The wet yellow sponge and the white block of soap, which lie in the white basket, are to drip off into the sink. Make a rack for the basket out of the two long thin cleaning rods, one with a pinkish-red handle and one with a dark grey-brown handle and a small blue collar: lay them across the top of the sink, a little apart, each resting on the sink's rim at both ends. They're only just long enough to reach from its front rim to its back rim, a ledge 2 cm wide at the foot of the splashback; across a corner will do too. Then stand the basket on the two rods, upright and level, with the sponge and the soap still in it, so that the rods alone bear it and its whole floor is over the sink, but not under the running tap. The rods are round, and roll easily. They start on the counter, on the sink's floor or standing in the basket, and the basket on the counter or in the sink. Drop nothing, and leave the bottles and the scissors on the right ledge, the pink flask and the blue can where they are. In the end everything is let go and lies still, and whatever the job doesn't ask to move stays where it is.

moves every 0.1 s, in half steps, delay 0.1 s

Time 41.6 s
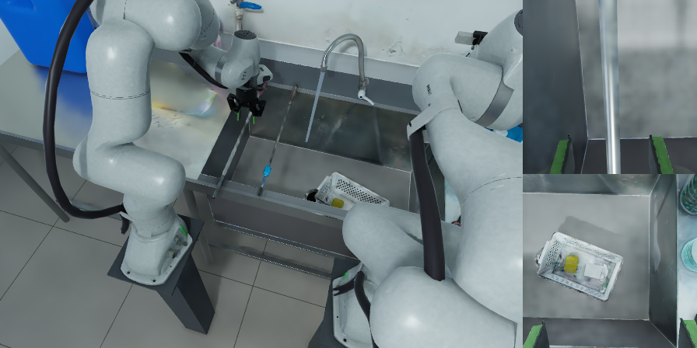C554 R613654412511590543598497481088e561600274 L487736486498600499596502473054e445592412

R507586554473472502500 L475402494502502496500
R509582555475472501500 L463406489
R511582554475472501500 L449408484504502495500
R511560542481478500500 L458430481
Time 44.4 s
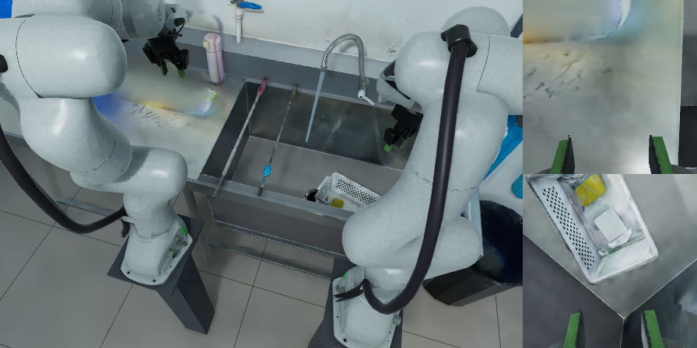C554 R611730444489599494586513549042e582588365 L429681481505599514596499472054e425579358

R499582526498484504500 L447458478510502501500
R499586526499484505500 L453464479508502502500
R497594527499482505500 L451464480508502502500
R499576522500486504500 L459472482506502503500
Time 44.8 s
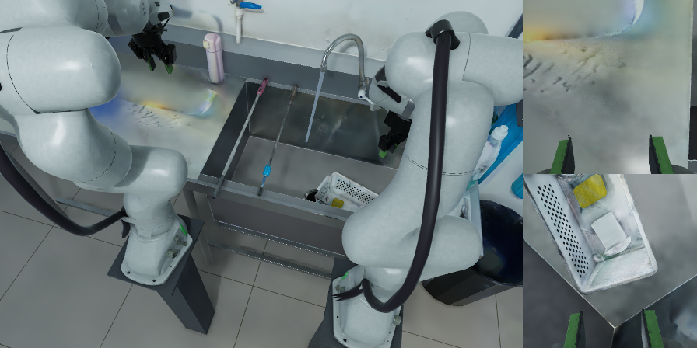C554 R610741447489599491581514556042e582594375 L423676479507598518596498472054e424580352

R499582522500484504500 L470480485505500504500
R497586523500484504500 L483486487
R495594524500482504500 L491492489
R495576519500486504500 L491494489
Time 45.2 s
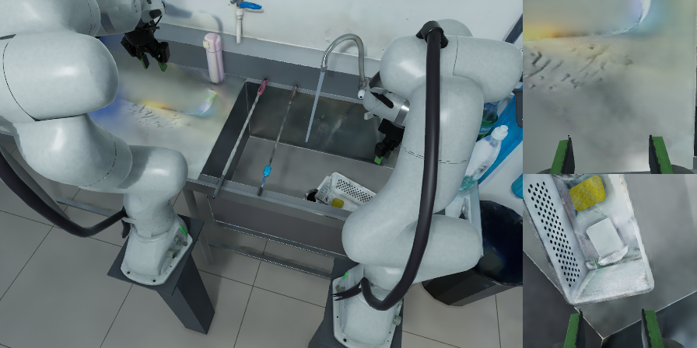C554 R610752449489599489576515563042e584601384 L420674478507598519596498472054e424581350

R495582519500486504500 L492492491
R493586520502484503500 L492492491
R493596523502482503500 L496492493
R494578517502486503500 L497496495
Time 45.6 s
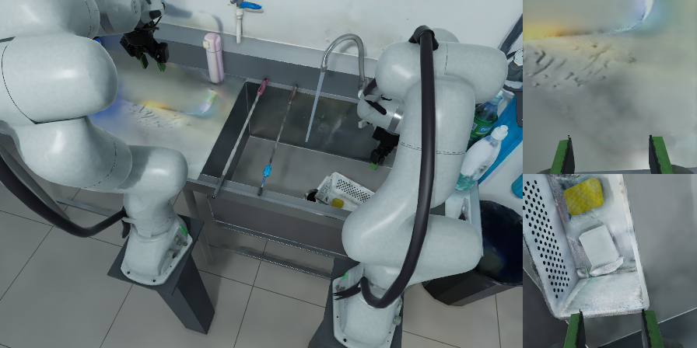C554 R609764452490599488571516569042e585609391 L419673478506598519596500471054e424581349

R496582516502486503500
R497580518502484503500
R497578518502484503500
R496572516502486503500
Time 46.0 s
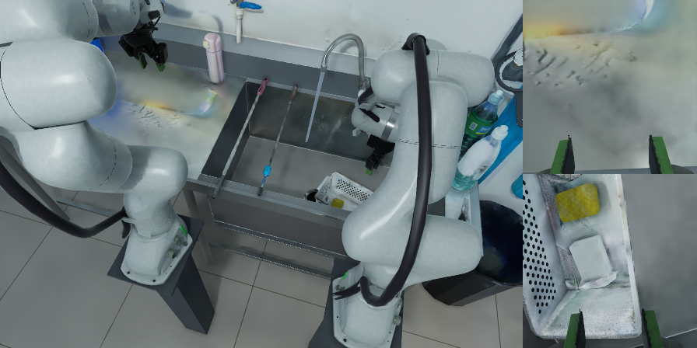C554 R607775453490599487566516574042e586617396 L419673477505598520596500471054e424582347

R498556513501490502500
R501546509501490502500
R501538509501490502500
R501534506501490502500
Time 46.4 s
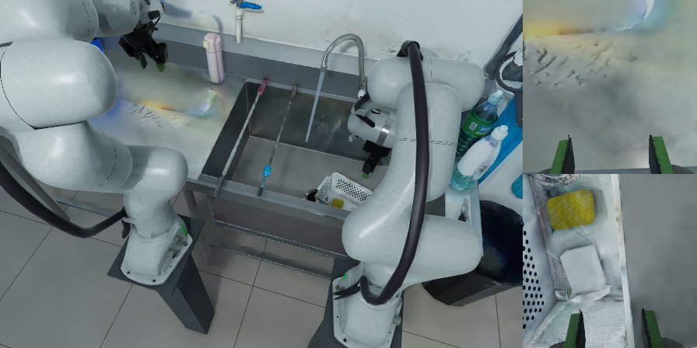C554 R607782455490599487563516576042e587623400 L419673477505598520596500472054e424582347

R500532504503492501500
R502530503503492501500
R503530501501492502500
R503528501501492502500
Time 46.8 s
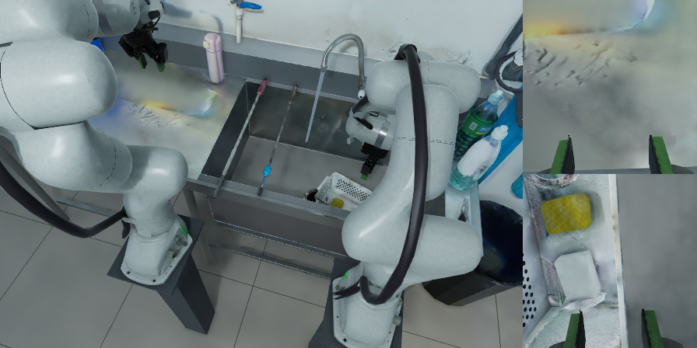C554 R606785456491599487561516578042e587626401 L419673477505598520596500472054e424582347

R504526502500492500500
R504522502500494500500
R504516500500494500500
R503512498
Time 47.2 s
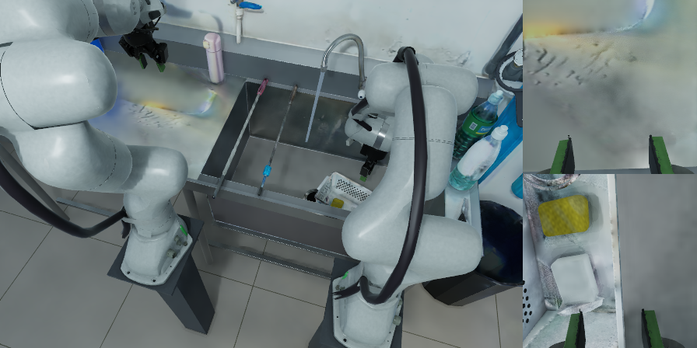C554 R606787456491599487560516578042e587628402 L419673477505598520596500472054e424582347

R505508497
R505508497
R504508495
R502508496
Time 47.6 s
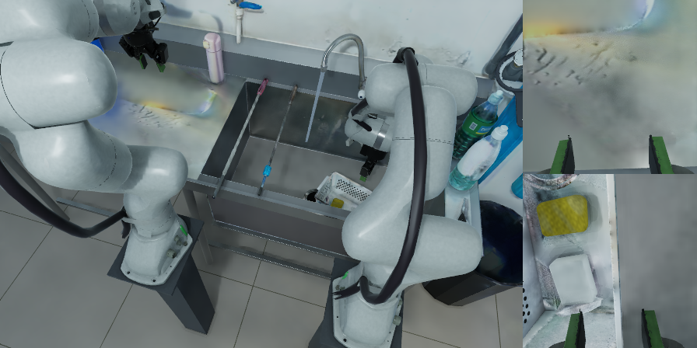C554 R606788456491599487559516579042e587629402 L419673477505598520596500472054e424582348

R502506496 L499498503
L500498504
L500496504
L499498503
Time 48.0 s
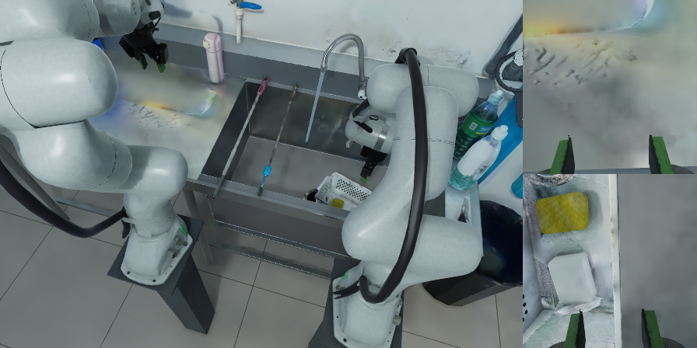C554 R607789456491599487558516580042e588630402 L419673477505598519596500472054e424582348

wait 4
R497516499
R497534499
R496558498
R495576496
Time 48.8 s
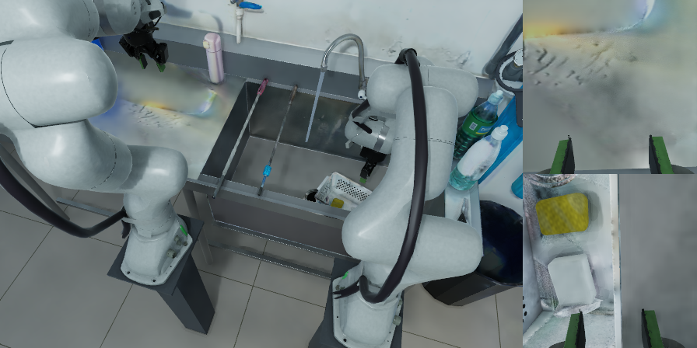C554 R606791456491599487558516580042e589632403 L419673477505598520596500472054e424582348

R495580496
R496576498
R497568499
R498560501
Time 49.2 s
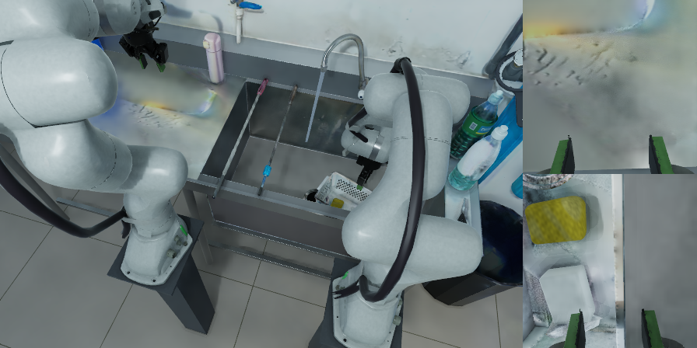C554 R605802454491599487558516580042e589640405 L419673477505598520596500472054e424582348

R498548501
R498540501
R501526502
R501514502
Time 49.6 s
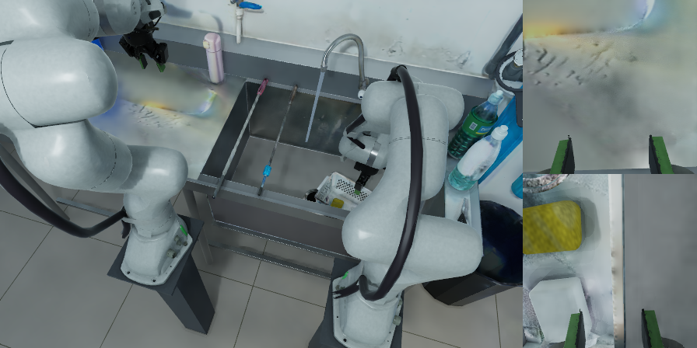C554 R604809454491599487558516580042e590645406 L419673477505598520596500472054e424582348

R502506503
hold
hold
hold
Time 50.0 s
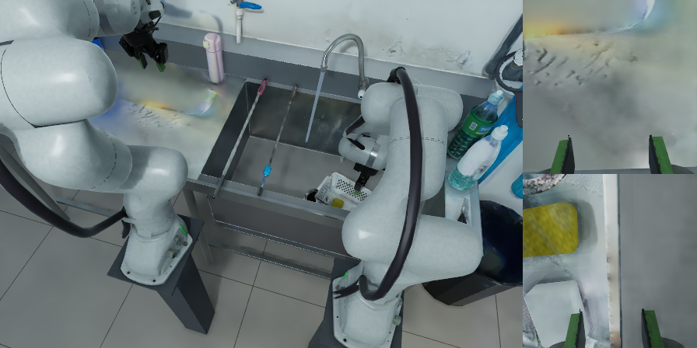C554 R605809454491599487558516580042e590646407 L419673477505598520596500472054e424582348

R501502497500500500460
R499502498500500500460
R499502498500500500460
R500502500500500500475
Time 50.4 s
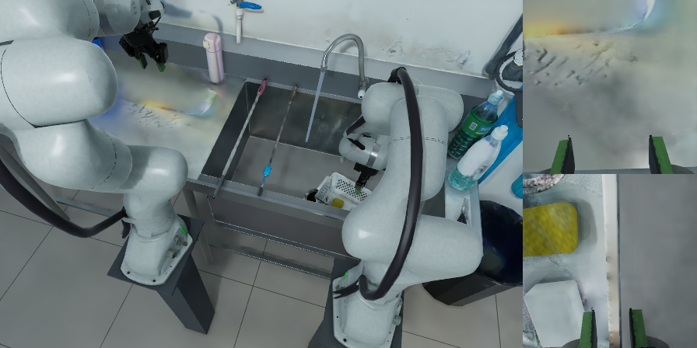C554 R605809454491599487557516580010e590646407 L419673477505598520596500472054e424582348

R500500500500500500490
hold
hold
hold
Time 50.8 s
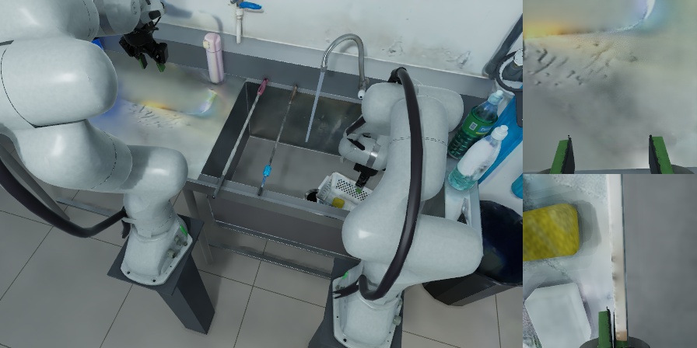C554 R605809454491599487557516580004e590646406 L419673477505598520596501472054e424582348

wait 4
R500484500
R500468500
R497442499
R493418500
R479380496500498500496
R462352487498496501496
R440328477496492500496
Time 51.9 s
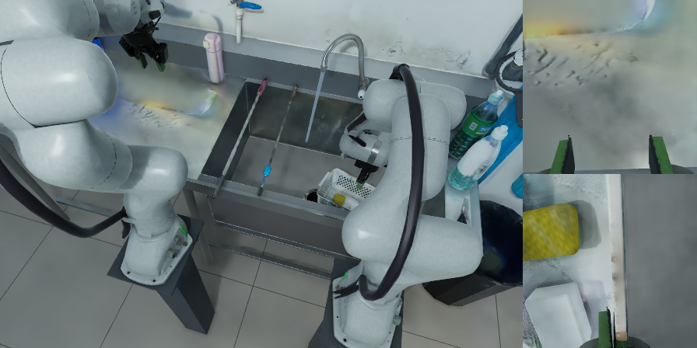C554 R604802457491599490556514581004e589640405 L419673477505598520596501472054e424582348

R446358472494494501496
R436354466496492500496
R429354463495490499496
R420344463495488499496
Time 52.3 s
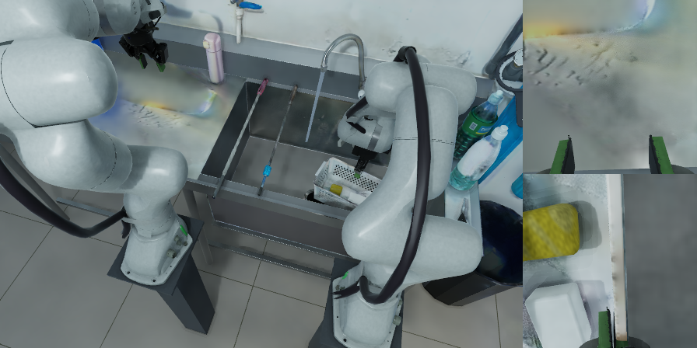C554 R597784458491599489552514584004e585625400 L419673477505598520596501472054e424582348

R436374466495492499496
R433366465497492499496
R432360464497490499496
R424348459497488499496
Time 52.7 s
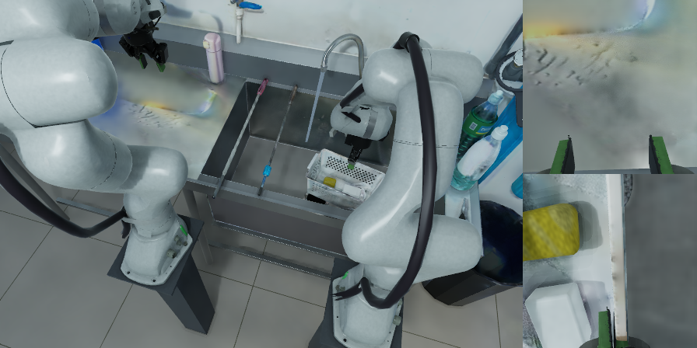C554 R587769457492599487548515587004e580612393 L419673477505598520596501472054e424582348

R439376464497492499496
R433368461499492498496
R427364459499490498496
R416352457497488499496
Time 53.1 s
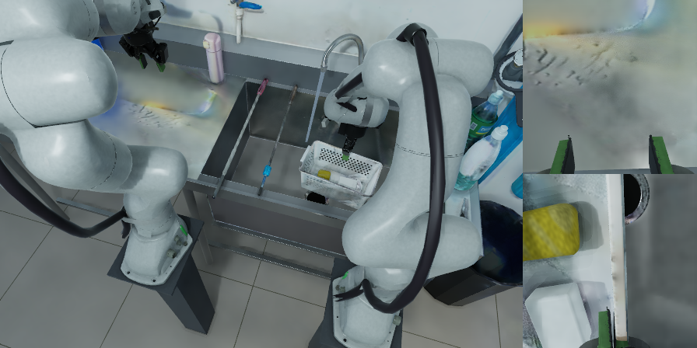C554 R578753455493599486543515589004e576602384 L419673477505598520596501472054e424582348

R434380463498492501496
R429374463500492500496
R427370459500490500496
R414360460500488500496
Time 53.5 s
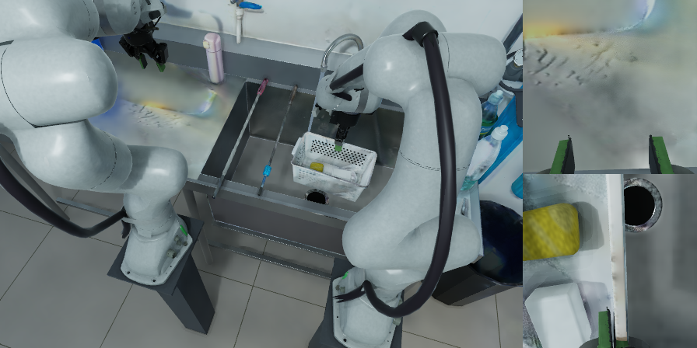C554 R568737453494599486538516591004e573593374 L419673477505598520596501472054e424582348

R401350463501488502496
R423382469501492502496
R432402471501494502496
R436418475500494500496
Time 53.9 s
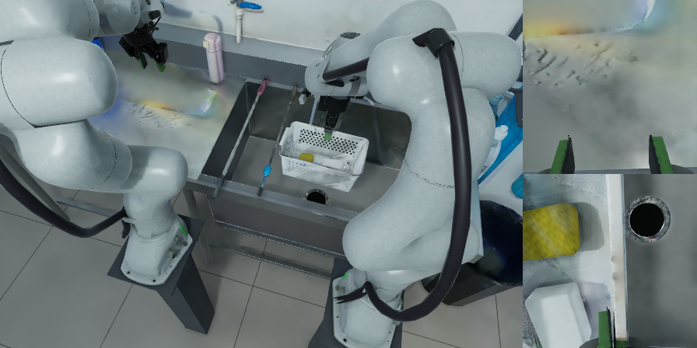C554 R556721451494599486532515593004e571588365 L419673477505598520596501472054e424582348

R455442478
R465456481
R480466486
R487472487
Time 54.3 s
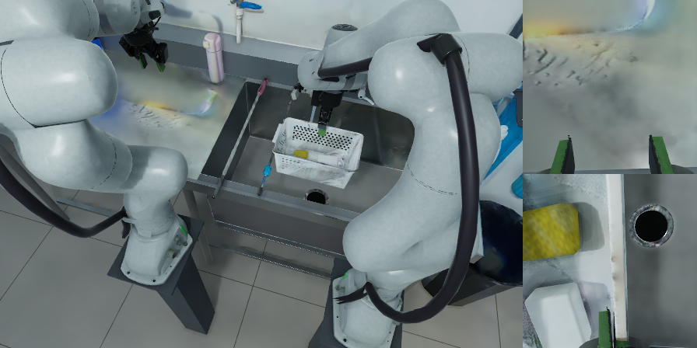C554 R551717450495599486530515594004e570586361 L419673477505598520596501472054e424582348

R488474488
R488474488
R489474490
R490480492
